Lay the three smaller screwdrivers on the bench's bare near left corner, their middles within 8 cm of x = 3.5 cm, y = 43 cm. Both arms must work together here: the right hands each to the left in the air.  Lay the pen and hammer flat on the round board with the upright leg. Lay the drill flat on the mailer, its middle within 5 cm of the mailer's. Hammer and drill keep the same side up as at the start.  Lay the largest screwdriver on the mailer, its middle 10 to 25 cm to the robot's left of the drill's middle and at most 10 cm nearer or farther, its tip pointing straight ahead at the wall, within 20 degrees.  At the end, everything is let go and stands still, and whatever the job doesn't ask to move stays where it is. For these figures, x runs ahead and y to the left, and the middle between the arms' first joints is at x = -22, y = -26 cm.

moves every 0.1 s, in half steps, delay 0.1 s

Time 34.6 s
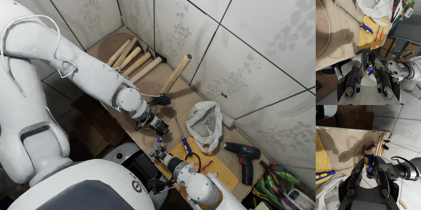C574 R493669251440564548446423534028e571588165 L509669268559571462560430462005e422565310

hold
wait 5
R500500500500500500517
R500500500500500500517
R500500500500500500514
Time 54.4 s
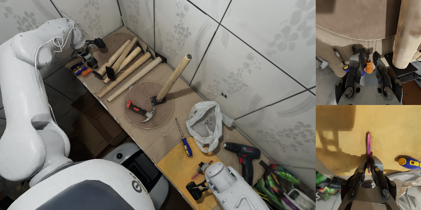C574 R555709224500600500439500579007e566581178 L404705374511599488567483427019e398597317

R460454513503498500494 L496460501
R430454533505496504494 L496444498505498504500
R408456546505496504494 L495432493510498507500
R394464565506494505494 L509428481515500507500e421448451
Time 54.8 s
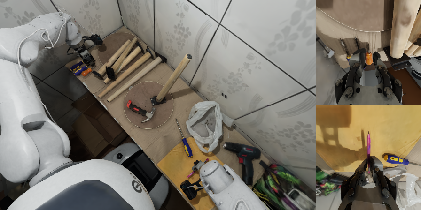C574 R545700228499600502439498579007e564577179 L402696374507599490568488427019e393590314

R434482542503496505494e473482549 L514450482511500505500e446464462
R434486549502496503494e466482559 L520442473513500505500
R427486574504496502494 L511444475510500507500
R409486599508492504494 L509448479507502503500
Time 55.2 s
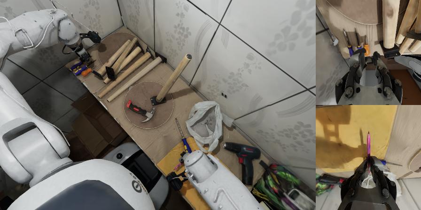C574 R529696239496600504438494578007e558575189 L403684370500600499569499427019e383581307

R419494607506494505494 L502476489
R424498613506496505494e437514587 L498492497
R435506620505496504494e431518586
R445510623507494503494
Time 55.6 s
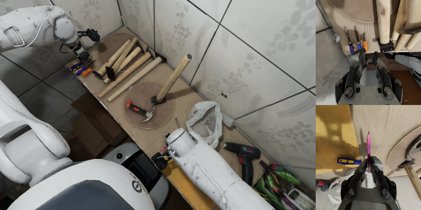C574 R513695261492599509435488575007e549579205 L404679368500600501568501427019e383575304

R458516621505496504494
R465522616505498504494
R477526595
R486530569501498502494
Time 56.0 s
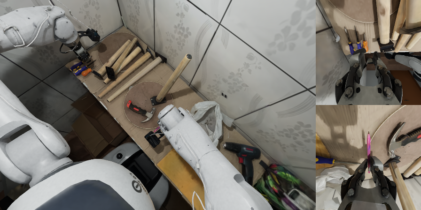C574 R505698285489599512434484573007e538588218 L404679368500600501568501427019e383575304

R493530542
R496530525
R497526510
R497524502
